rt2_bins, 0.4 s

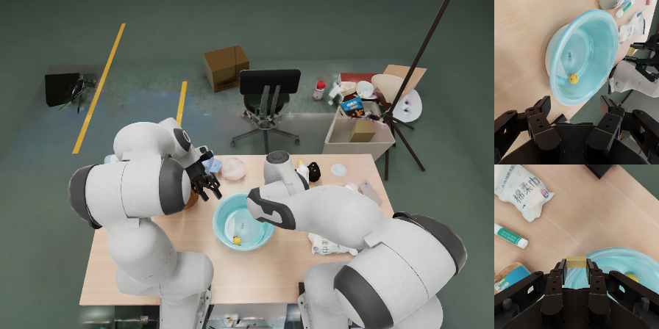R 257 -75 139, -18 -10 -98, -69 73 5, 28. L 318 177 170, -51 -52 -69, -18 -72 67, 71. Camera -163 33 1147, 55 2 -84, 5 -100 1

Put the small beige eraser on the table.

0 140 100 125 127 134 127 254 174 116 127 126 108 80 0
